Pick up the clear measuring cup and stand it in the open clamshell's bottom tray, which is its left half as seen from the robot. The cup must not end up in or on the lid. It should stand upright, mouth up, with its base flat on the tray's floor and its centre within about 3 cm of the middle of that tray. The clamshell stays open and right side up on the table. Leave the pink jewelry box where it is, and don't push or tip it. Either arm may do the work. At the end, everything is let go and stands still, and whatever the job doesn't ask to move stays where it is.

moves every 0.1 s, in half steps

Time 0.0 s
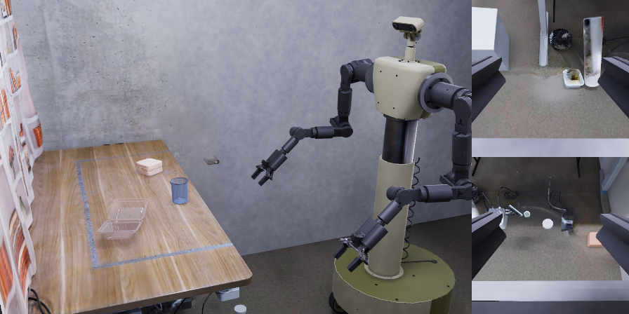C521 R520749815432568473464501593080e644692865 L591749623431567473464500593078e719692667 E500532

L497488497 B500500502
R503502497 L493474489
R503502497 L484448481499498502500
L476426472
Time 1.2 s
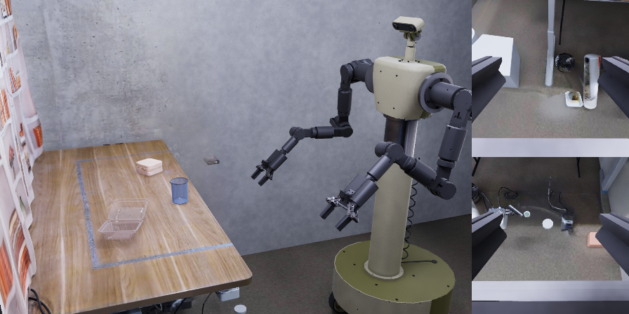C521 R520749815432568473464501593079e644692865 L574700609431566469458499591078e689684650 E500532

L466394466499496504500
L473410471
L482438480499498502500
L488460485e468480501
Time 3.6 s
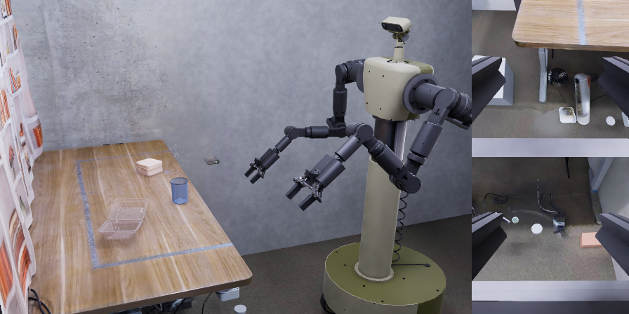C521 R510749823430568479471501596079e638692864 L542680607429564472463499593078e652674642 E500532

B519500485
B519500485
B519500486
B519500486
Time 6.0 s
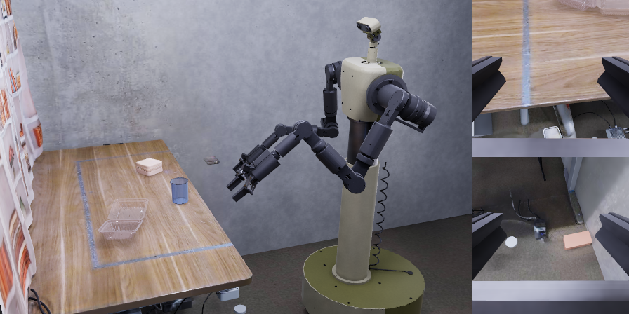C521 R493749843427568490487501599079e626692863 L490680625425564483478499598078e604674642 E500532

B519500485
B519500485
B519500485
B519500486
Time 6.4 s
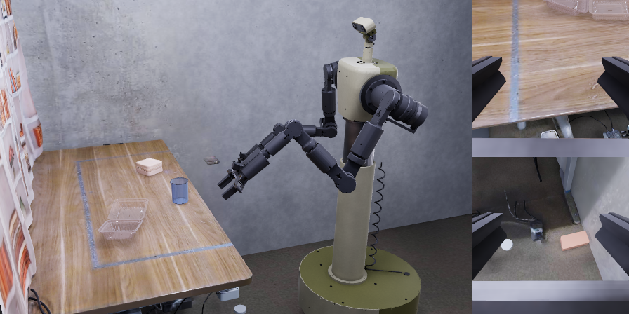C521 R490749848427568492490501600079e623692863 L480680630425564486481499598078e595674642 E500532

B519500486
B520500486
B520500486
B520500486
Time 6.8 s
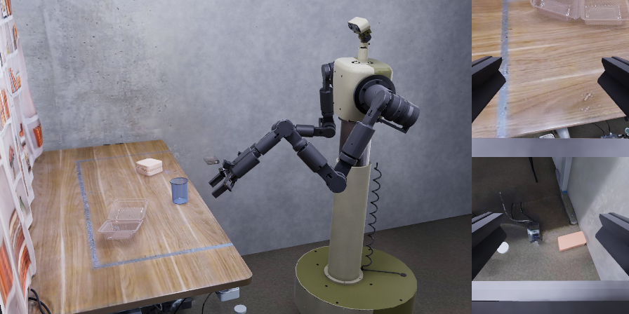C521 R487749851427568494493501600079e621692863 L472680634424564488484499599078e587674643 E500532

B519500485
B519500485
B519500485
B519500486
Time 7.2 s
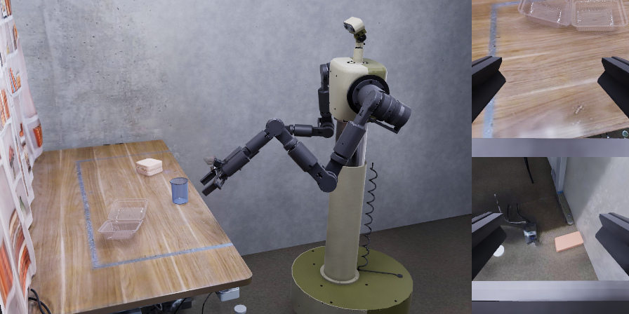C521 R485749855427568496495501600079e619692863 L465680638424564490486499599078e580674644 E500532

B519500486
B519500486
B519500486
B519499485
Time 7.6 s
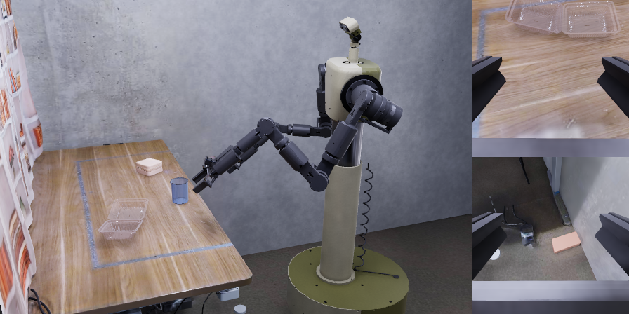C521 R483749859427568498498501600079e617692864 L455680643424564492489499599078e571674646 E500532

B520499485
B520500486
B520500486
B519500486
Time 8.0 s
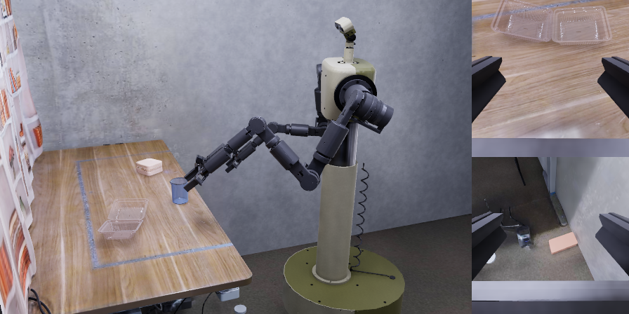C521 R481749863427568500501501600079e615692864 L447680648424564494492499600078e563674648 E500532

B519500486
B519500485
B519500485
B519500486
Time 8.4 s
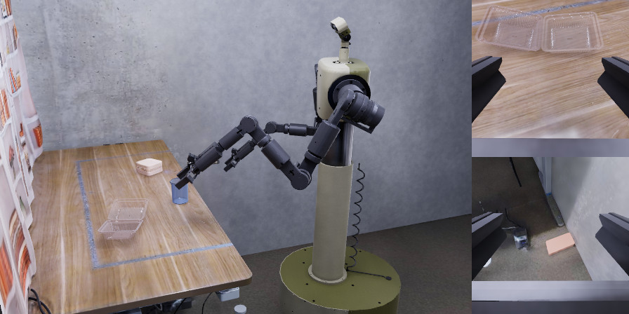C521 R479749867427568502504501600079e613692864 L439680653424564496495499600078e555674650 E500532

B519500486
B519500486
B515500489
B510500493
